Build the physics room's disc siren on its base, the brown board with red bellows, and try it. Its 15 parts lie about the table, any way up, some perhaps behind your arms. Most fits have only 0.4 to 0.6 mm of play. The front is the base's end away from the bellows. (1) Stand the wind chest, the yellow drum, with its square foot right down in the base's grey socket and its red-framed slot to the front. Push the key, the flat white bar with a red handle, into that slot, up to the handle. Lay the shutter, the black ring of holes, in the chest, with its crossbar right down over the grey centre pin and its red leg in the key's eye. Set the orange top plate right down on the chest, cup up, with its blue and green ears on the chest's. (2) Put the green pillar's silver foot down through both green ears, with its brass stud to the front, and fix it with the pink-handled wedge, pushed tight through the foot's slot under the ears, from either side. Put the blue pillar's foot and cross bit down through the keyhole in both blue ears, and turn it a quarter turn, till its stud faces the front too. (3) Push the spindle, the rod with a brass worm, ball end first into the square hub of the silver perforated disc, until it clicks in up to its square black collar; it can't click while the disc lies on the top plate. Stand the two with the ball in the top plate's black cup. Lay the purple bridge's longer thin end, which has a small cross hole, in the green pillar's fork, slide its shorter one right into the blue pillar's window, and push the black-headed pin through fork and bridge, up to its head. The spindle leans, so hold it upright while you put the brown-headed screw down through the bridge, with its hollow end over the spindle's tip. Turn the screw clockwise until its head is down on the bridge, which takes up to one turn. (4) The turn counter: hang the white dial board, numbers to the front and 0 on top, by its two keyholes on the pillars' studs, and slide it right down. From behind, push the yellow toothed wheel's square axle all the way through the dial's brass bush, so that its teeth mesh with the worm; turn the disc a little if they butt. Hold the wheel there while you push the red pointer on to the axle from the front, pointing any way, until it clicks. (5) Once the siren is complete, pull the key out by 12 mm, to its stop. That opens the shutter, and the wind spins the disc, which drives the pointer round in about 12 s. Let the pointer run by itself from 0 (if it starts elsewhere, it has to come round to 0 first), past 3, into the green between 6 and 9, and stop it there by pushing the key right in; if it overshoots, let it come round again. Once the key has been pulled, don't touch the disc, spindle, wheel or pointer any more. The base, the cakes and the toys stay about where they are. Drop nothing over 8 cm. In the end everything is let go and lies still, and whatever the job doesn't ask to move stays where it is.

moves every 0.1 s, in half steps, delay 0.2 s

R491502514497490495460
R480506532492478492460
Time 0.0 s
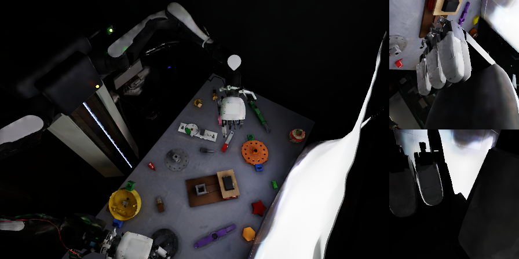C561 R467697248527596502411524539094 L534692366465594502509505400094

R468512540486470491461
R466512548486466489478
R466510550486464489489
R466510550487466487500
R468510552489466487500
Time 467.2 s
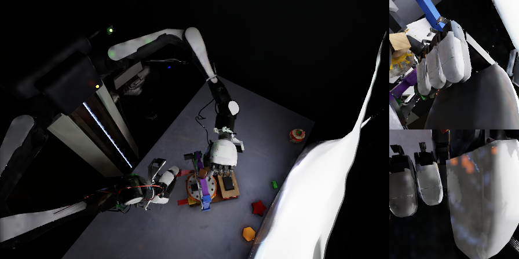C561 R486697312561523576509403523018 L514693315436572472511472404016

R527484492494490482490
R521492497499498494490
R519498498
R514498503
R510498502
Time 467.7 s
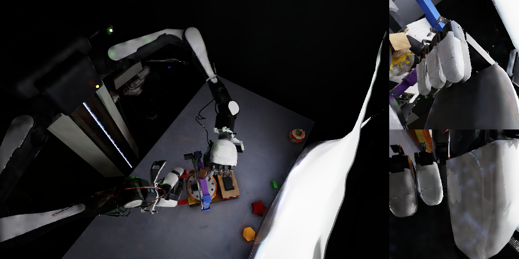C561 R491694310559520579495404528018 L514693315436572472511472404016

R504498501
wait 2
R502502502
R502506502504502501490
R500506502
R500504500
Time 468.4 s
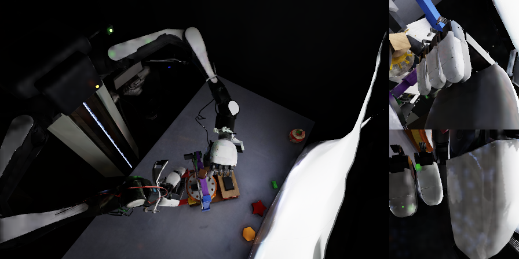C561 R492694310559519579495404527018 L514693315436572472511472404016

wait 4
R502502500
R502502498
R504502499
R506502499
R508502502
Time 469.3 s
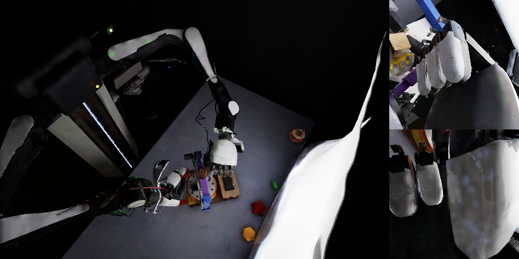C561 R493694310559519578495404526018 L514693315436572472511472404016

R508500502
R507500504
R508500502
R508500502
R508500500
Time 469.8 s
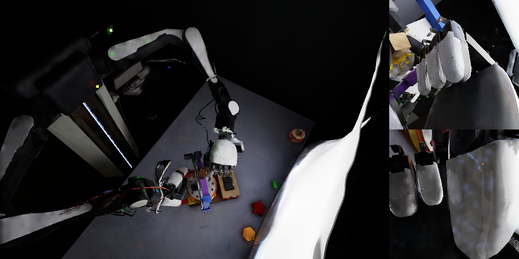C561 R495694311559519578495404526018 L514693315436572472511472404016

R504500501
hold
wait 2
R506500501
R510500502498500498490
R512500503
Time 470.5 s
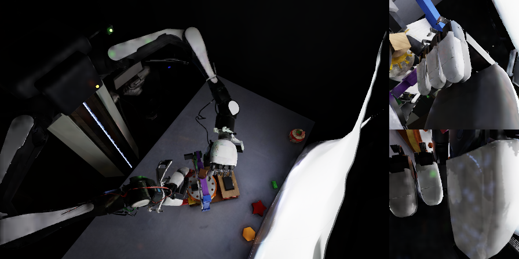C561 R496694311559519578495404526018 L514693315436572472511472404016

R512500503
R512500501
R512500501
R512500501 L496498499
R512500501 L494498499
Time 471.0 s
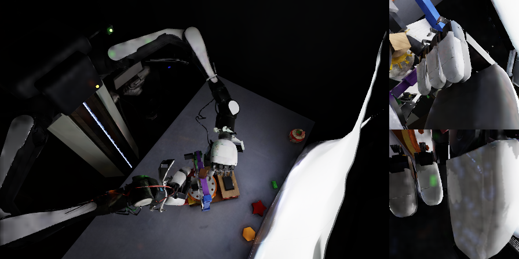C561 R498694311559518578495404527018 L515693315436572472511473404016

R512500501 L492500500
R514500501 L488500497
R512500501 L486500497
R512500501 L483500494
R510500500 L481500494
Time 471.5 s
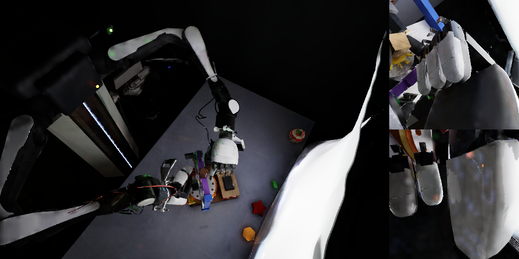C561 R499694312558519579495404527018 L516693316437572471513473405016

R508500500 L483500494
R503500497 L485500494
R498500498 L489500493
R495500497 L491500494
R497500497 L491500496
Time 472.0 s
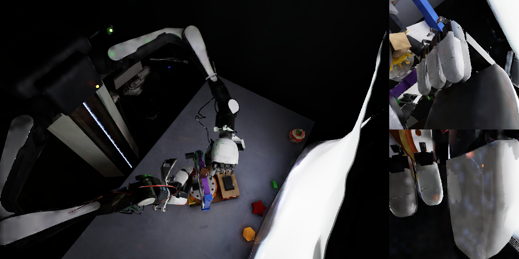C561 R499694312559519579495404527018 L515693316437572471512473405016

L493500496
hold
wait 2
R500500498500500500522
R500500498500500500522
R500500500500500500519
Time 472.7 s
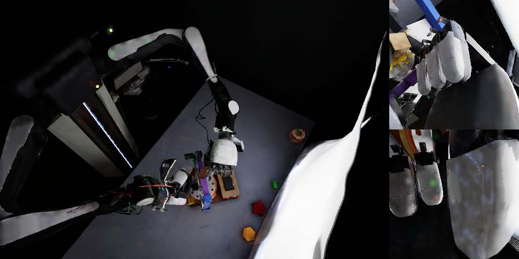C561 R499694312559518578495404527018 L515694315437572472511473404016

R500500500500500500512
R500500500500500500508
R500500500500500500507
R500500500500500500506
R498500500500500502505
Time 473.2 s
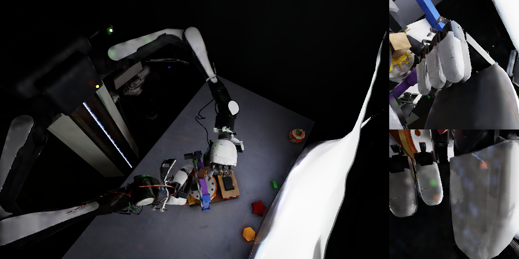C561 R499694312559518578494404527030 L514693315436572472511473404016

R500500500500500500505
R492498490500500500505
R486494482500500500505
R483494474500500500505
R486496480500500500505
R491496484500502500505
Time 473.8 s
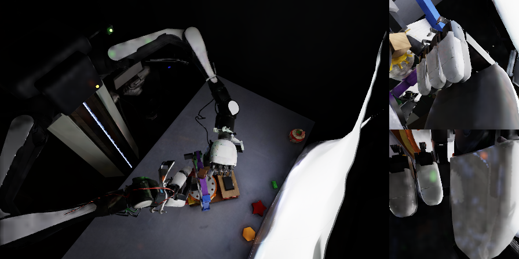C561 R497694309559519579494404527030 L514693315436572472511473404016

R491496488500500500505
R490496490
R491494488
R491494488
R494496490
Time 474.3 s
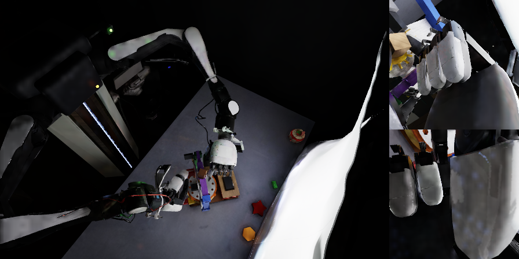C561 R494694305559519579495404527031 L514693315436572472511473404016

R497498495
hold
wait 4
L500500500500500500525
L500500500500500500525
L500500500500500500520
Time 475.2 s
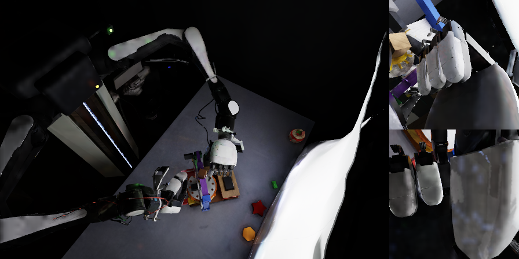C561 R494693305559519578495404527031 L514693315436572472511473404016

L502500500500500498512
L502500500500500498508
L502500500500500500506
L500500500500500500505
L500500500500500500505
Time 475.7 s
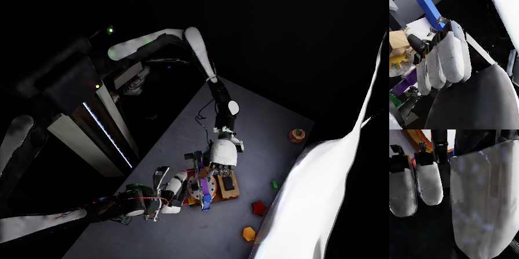C561 R494693305559519578494404527031 L514693315436571472511472405031

hold
R488492509495508495467 L513486505
R473486520489516487467 L526470510
R468482534487514485479 L543454516
R470484542489512485500 L559446522
R476488540489512487500 L562448525
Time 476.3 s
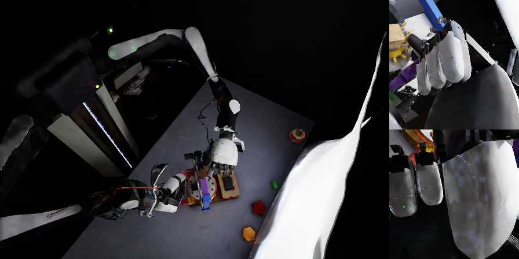C561 R492690306570518569490407535000 L517687316433570474510473404032

R476490540488510489500 L558470542502498492500
R481488539488512489500 L552492559504498491500
R483488537488512489500 L550502569508498492500
R480488541488510489500 L547508572508496492500
R480488541488510489500 L543514573508496492500
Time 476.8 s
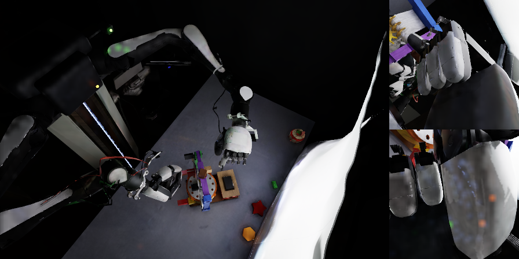C561 R489686311581515557485412545000 L527683325437573475508475404032

R481490539490510491500 L536516568508496494500
R482494533493506494500 L529514554508498494500
R491496531491506494500 L525512545505498495500
R499496524491508494500 L520510537505498497500
R500498527493506494500 L517510535505498497500
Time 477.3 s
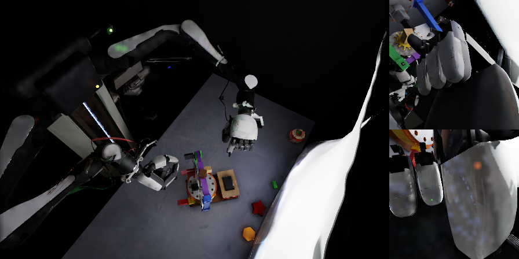C561 R487683317588512546483417553000 L534685337441578478508479403032

R500498525495504497500 L514506530
R499500520495502497500 L511506525503498497500
R499500512 L509504516
R504502509 L506502510
R509502506 L503500505
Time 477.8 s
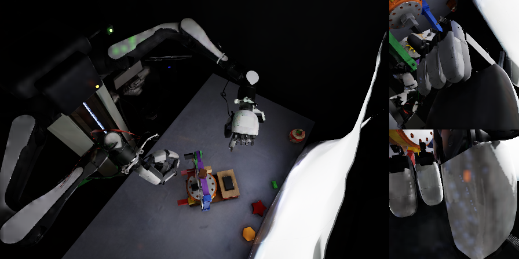C561 R487682321590510542482420558000 L536687343443580480508481402032

R513502505 L503500505
R516500504 L501500504
R514500503 L503500503
R510500502 L502500502
R504500501
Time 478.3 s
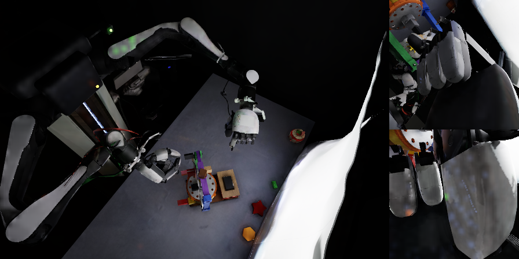C561 R489682322590510542482420558000 L537687343443580480509481402032

hold
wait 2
R506500501
R510500502
R512500503500502500500
R512500503
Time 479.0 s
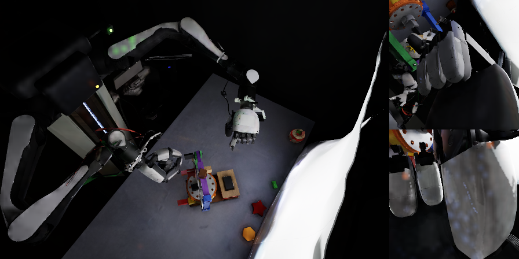C561 R490682322590510542482420558000 L537687344443580480509481402032

R514500503
R514500503
R512500501
R512500501
R510500500
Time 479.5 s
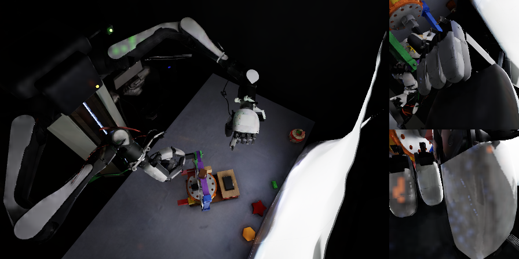C561 R493682323590510541483420558000 L537687344443580480509481402032

R510500502
R506500499
R504500499
R503500497
R503500497
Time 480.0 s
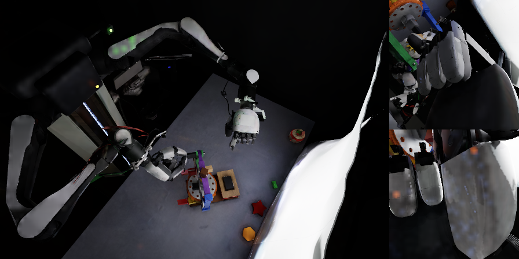C561 R494682323590511541483420558000 L537687344443580480509481402032

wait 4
R487502495
R473502494
R466500494
R472500498
R478500499
R480500499
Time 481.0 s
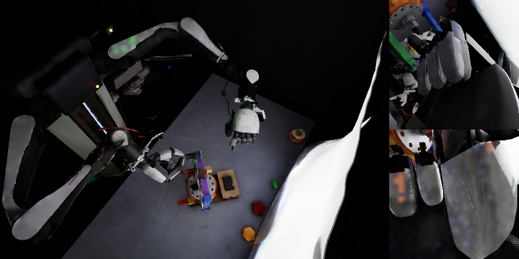C561 R491682322591510541483420558000 L537687344443580480509481402032

R480500499
R480500499
R478500499
R480500499
R485502501
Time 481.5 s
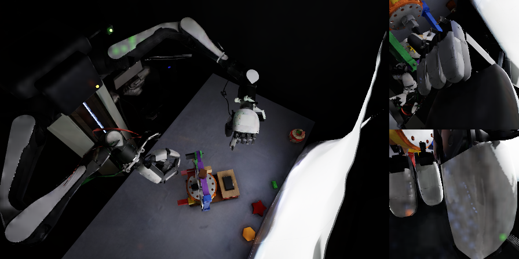C561 R487682321591510541483420558000 L537687344443580480509481402032

R493500503
R495500503
R495500503
R495500503
R497500503
hold
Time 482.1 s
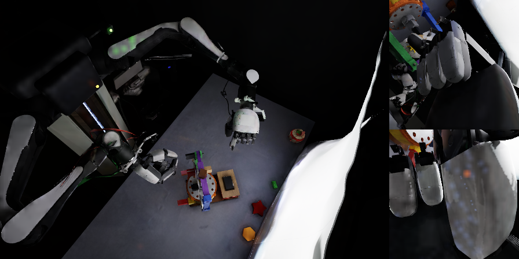C561 R486682321591510541483420558000 L537687344443580480509481402032

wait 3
R500506492514504503535
R502512482527508508535
R504516474534512512530
R510512465535514510518
R510512463535514508512
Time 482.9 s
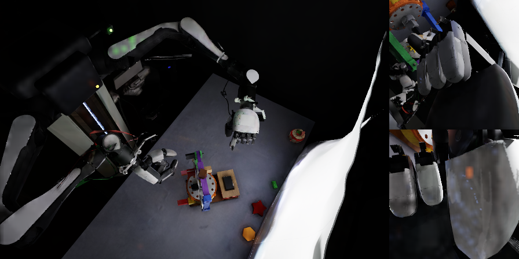C561 R485686320592510539491410543023 L537687344443580480509481402032

R508512465537514509508
R506514464537514510507
R507514463535512510506
R507514461535514510505
R506516458535514510505
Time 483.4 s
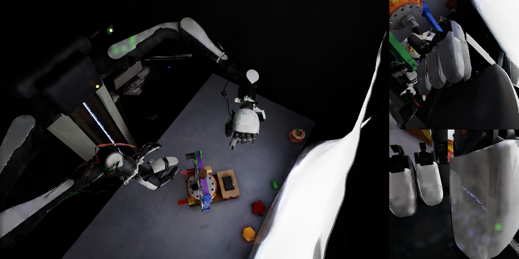C561 R485689315594508534503401516028 L537687344443580480509481402032

R505518460535514510505
R506516458535514508505
R504516458535514508505
R504516456535516510505
R503516453534516512505
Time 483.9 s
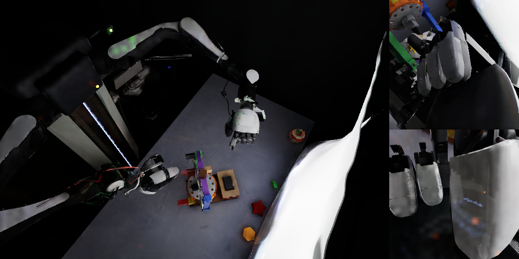C561 R484694309596508528514403480029 L537687344443580480509481402032

R502514455535514510500
R503514453533514510500
R503516453532514512500
R500518457532514513500
R499520459532514513500
